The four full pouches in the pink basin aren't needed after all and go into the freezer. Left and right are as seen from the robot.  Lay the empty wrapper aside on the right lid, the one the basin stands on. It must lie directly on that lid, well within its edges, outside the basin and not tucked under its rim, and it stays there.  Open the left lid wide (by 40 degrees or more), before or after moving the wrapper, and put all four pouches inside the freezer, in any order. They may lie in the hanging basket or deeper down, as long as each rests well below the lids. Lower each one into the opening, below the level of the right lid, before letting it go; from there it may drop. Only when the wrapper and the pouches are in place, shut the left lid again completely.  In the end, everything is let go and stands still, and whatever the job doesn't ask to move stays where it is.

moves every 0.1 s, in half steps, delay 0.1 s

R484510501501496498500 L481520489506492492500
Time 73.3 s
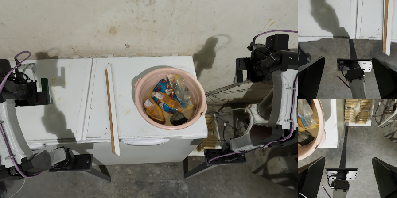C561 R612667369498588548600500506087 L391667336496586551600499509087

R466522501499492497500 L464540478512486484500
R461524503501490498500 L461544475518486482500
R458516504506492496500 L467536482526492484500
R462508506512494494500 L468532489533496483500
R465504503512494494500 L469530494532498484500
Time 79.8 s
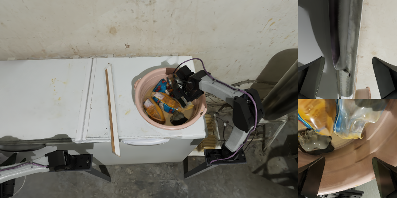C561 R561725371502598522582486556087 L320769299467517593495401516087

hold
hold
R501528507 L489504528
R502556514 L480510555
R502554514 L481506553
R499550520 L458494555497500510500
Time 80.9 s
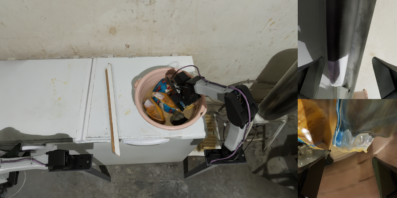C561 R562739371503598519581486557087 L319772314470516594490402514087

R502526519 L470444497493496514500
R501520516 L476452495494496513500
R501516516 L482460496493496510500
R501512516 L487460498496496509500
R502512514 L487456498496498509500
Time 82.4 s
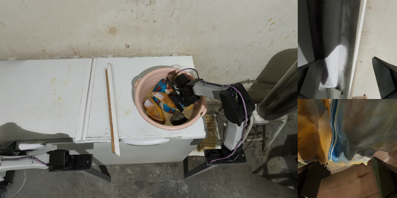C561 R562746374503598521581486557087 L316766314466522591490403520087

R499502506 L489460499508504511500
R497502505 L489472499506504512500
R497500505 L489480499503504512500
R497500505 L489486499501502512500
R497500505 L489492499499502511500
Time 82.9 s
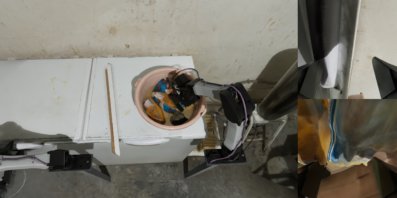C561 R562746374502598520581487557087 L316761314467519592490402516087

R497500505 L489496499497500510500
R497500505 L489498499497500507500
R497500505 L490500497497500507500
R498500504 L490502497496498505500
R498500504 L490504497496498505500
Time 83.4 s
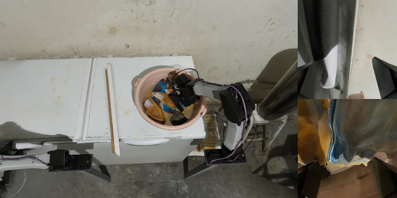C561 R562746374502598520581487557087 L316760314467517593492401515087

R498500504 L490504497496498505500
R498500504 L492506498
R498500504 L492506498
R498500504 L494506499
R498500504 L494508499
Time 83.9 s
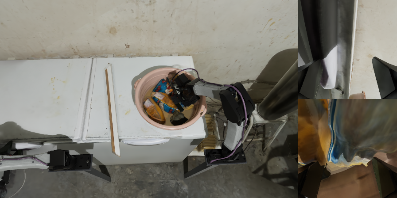C561 R562746374502598520581487557087 L315759314467516593495401515087

L496508498
L499510497
R498498504 L503510499
L504510500
R498498504502500501460 L504510497
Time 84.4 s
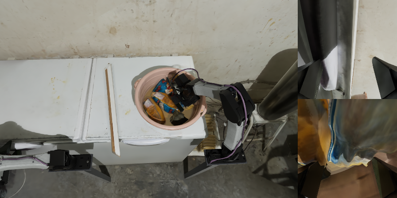C561 R562746374502598520581487557087 L314759314466517593496401516087

R498498504502500501460 L503510499
R493498505503502504460 L504510500
R490496502501502503460 L504508500
R492496503501502503460 L504508500
R492496503501502503460 L504508500
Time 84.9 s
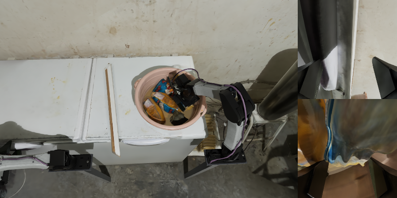C561 R563747374503598520581485557073 L314759314466517593496401516087

R486454498 L504470502
R479412492503500504490 L505430504502500496500
R480372499506496501490 L505394509
R483338507510492498490 L507362512509504500500
R496360498508492497490 L508386511512504499500
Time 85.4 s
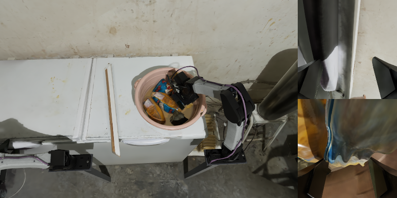C561 R560741376502597522581485557073 L313753314464521591495402520087

R521360499507488490490 L507386512514506498500
R547368485500482478490 L511386519515506496500
R555362496500474471490 L512370526514506498500
R557354505505468471490 L514352531514506498500
R562370514507466468490 L513346537516508499500
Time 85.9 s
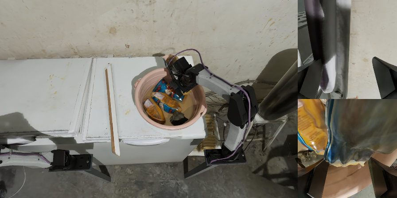C561 R555717387497593537578479559073 L312734315462520590495402519087

R570386520506464465490 L512348544516510499500
R568416524504464464490 L511364545514510498500
R564442529502464463490 L511376545512510497500
R557470521498468463490 L510394543512510497500
R551488531499468464490 L511394547512510497500
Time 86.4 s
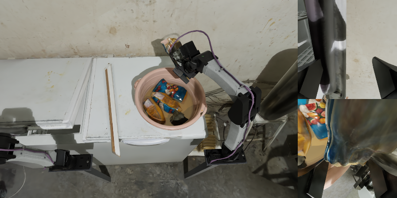C561 R559699400497586551566463566073 L312712320461516591496401516087

R545490544503466466490 L509388551512512497500
R540484550508468470490 L510388554511514501500
R534480563515466474490 L509380560512516503500
R531478570517466475490 L509378564510514503500
R527480568516468477490 L510388562510514503500
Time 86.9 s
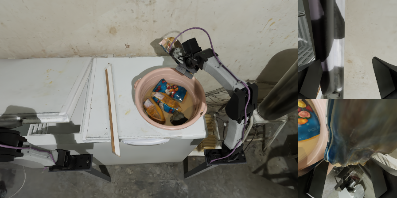C561 R564700411500583556550452572073 L311698325461514591494401513087

R524484574516466477490 L508388566508512502500
R521484577518464477490 L507390568509510500500
R516478572517466479490 L507396568507508499500
R512476577518464482490 L506394571506508501500
R510476580518462482490 L506394576506506501500
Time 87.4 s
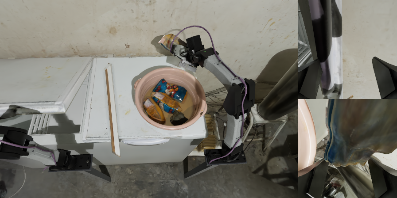C561 R569702427500576566534439571073 L311683332463512592495401511087

R506478574517462484490 L505402573506506501500
R507480577518462482490 L506402576506504501500
R504480580518460482490 L504402580506504501500
R501478576518462482490 L503410577506502501500
R501480576518462482490 L503408581506502501500
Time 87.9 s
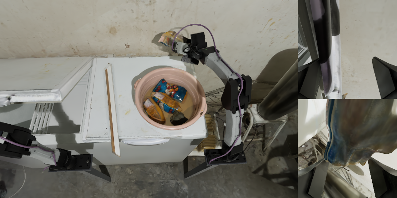C561 R572702444494567574518428567073 L310669341465510593495401509087

R503482577518460482490 L502408583506500501500
R499482571517462484490 L501416580507500499500
R502492565514464485490 L501416585507500499500
R501502558510466485490 L500420587506500496500
R499504548507470486490 L498428583506502496500
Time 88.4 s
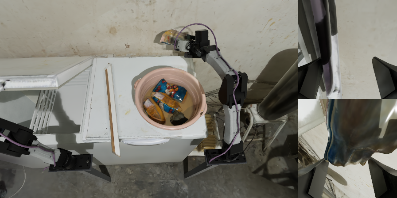C561 R575704459487560579503421561073 L310654351464509593497400508087

R500518538502472487490 L498430588509504495500
R503530530497474488490 L497432590509504495500
R501532525496478489490 L497438585509504495500
R506548516491482491490 L496438591509504495500
R506562505486484491490 L495440593509504495500
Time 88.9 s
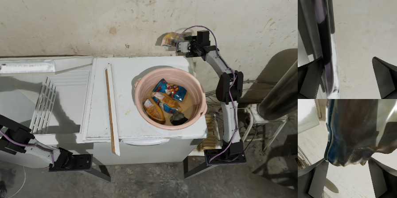C561 R578712467483560578493420559073 L309642362464508593498400507087

R506558501484486492490 L494444590509502495500
R507564495481488493490 L495464571507502495500
R509570491478490494490 L495484551507500495500
R510576483476490495490 L495498538505502494500
R505582480474490494490 L505508509506502496500
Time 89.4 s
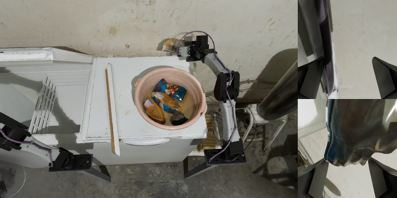C561 R580726470483565574491424564073 L309634370465507593498400506087

R501584476474490494490 L513518482506502496500
R494578475474488494490 L519528460506504496500
R484572473477486493490 L523538442
R477568474480486495490 L513550431
R473560474482486496490 L505562438498500495500
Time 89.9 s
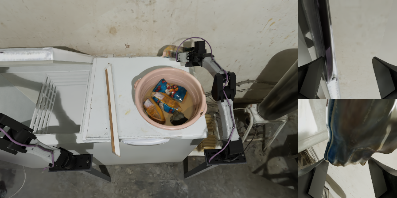C561 R582741469484571569490429570073 L316633364468503595499400503087

R467560475484484497490 L517574455499504493500
R460564476486484498490 L533580469499510493500
R456558477487482496490 L537580478498510490500
R451548477488482497490 L542574482499512493500
R453536477488482497490 L544574483501512494500
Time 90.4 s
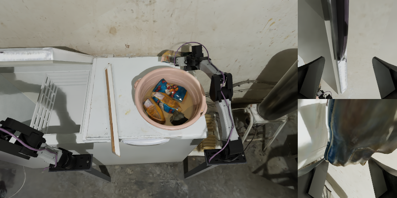C561 R579751467484574566488433573073 L326641355474502597499400502087

R459526480490484497490 L543576485500510491500
R467520480490486497490 L522564491500506491500
R471516482492486498490 L512558493499504493500
R473514483492486498490 L508556493500502491500
R474516481490486497490 L508560493499502488500
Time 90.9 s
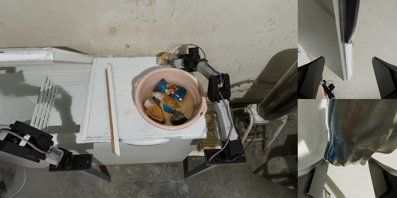C561 R575754467482574565487433573073 L337647353483500599502400500087

R473520478488486497490 L505556494497500488500
R471522477488486497490 L500552496499500488500
R473520478488486497490 L495552496497498488500
R475518479488486497490 L493552497497498488500
R476514480490486497490 L491550496497496488500
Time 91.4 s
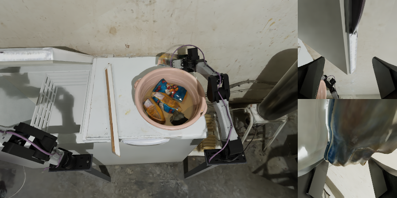C561 R574755466482574565486433573073 L342650352488499599502400500087

R476512480490486497490 L493550497498496486500
R476512482490486497490 L490550497496496485500
R476514480488486497490 L485546499496494485500
R478512481488486497490 L479544499496494485500
R478512481490486497490 L478546500496494485500
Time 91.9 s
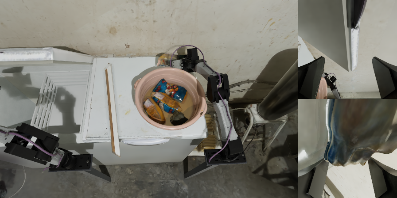C561 R573756466481574565486433573073 L345651351490499599503400499087

R480508482490488497490 L476546499496492485500
R480504482490488497490 L475546501496492485500
R482504482490488497490 L475546501497492483500
R488506483490492497490 L475536501496492485500
R496506485492496498490 L478526500498494490500
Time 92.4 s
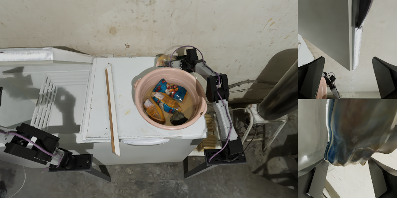C561 R571756466479575563482434573073 L345654351490500599500400500087

R503508488492498498490 L481518502497494492500
R506506492 L486514502498496495500
R504502495 L490508502
R504500500 L495506502
R504498502 L497504501
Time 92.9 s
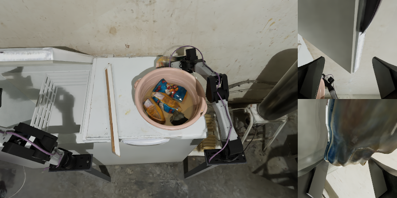C561 R570757464478577559480437575073 L343656351488501599497400500087

R505498503
R504498502
R503498504
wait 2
R499498502502502501515
R499498502502502501515
R501498503502502501514
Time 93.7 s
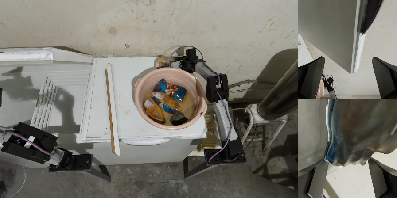C561 R570757464478577560480437575079 L342657351487501599496400501087

R503502499
R504502497
R502502496
R502504496
R527488500500506500500 L524506505500508500500
R555474502503510499500 L546514511500516500500
R564448502504512500500 L560520513500520500500
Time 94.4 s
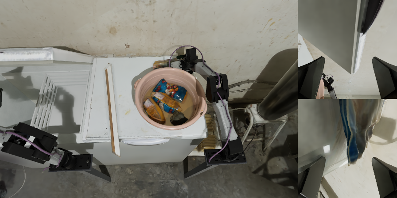C561 R570757464478577560480436574086 L343657351488502599496400501087

R573424504506514501500 L571516514501524503500
R566410510508512502500 L571502510503524508500
R546380511514508502500 L570494507506522512500
R522360509517504502500 L568494506506522512500
R513348504519504502500 L567496508506522512500
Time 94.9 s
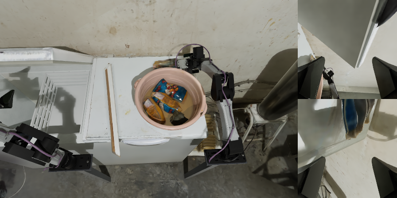C561 R582752464482576562486435575086 L351663354498503600491400503087

R509372504517502502500 L556490505506520512500
R504382495515502501500 L554490504506518512500
R499388488513500502500 L556492503506520512500
R496378485513500500500 L564496504505522509500
R498384490515500501500 L556494503505518509500
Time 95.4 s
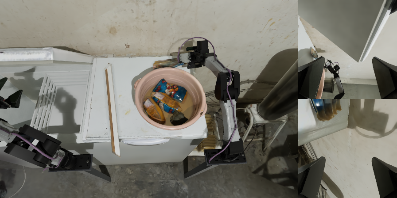C561 R582735465481571568487430570086 L358666356507503600492400503087

R495374487515500501500 L556494503506518512500
R491374482514500502500 L558496504506520512500
R488370479514500502500 L566500505506522512500
R479370465512504503500 L571502505506524510500
R473372454508506506500 L575504505506526510500
